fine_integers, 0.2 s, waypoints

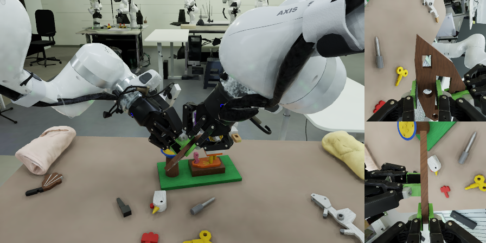R 367 7 234, 17 52 -84, -43 -73 -54, 11. L 410 20 200, -42 -72 -54, -40 -39 83, 32. Camera -112 2 541, 89 4 -45, 4 -100 0
36739,690,23413,-24829,6304,-557,1060,40961,1969,20035,20319,-7161,-2231,3160

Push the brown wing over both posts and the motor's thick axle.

36764,673,23386,-24714,6384,-531,20,40963,1902,20019,20318,-7142,-2241,491
